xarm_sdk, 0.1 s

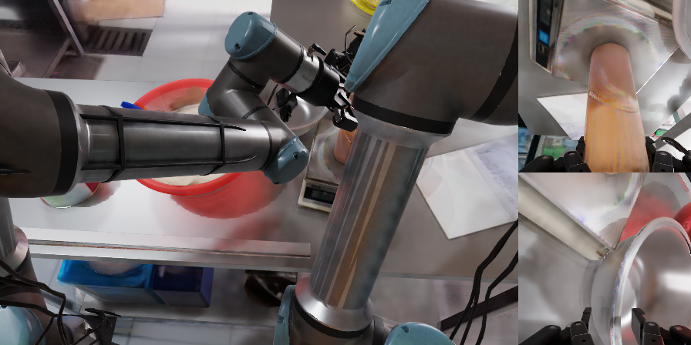R 656 -214 88, -18 62 -76, -22 73 65, 46. L 464 -262 209, 11 -74 -67, 99 14 0, 59. Camera -46 -83 781, 53 3 -85, 5 -100 -1
right.set_servo_cartesian([655.7, -214.0, 88.5, 139.7, 0.3, -163.5])
right.set_gripper_position(447)
left.set_servo_cartesian([463.7, -261.5, 209.3, 179.8, 48.3, 98.0])
left.set_gripper_position(569)

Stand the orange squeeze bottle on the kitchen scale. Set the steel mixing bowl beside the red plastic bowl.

right.set_gripper_position(446)
left.set_servo_cartesian([463.6, -260.5, 208.0, 179.8, 47.8, 98.0])
left.set_gripper_position(850)
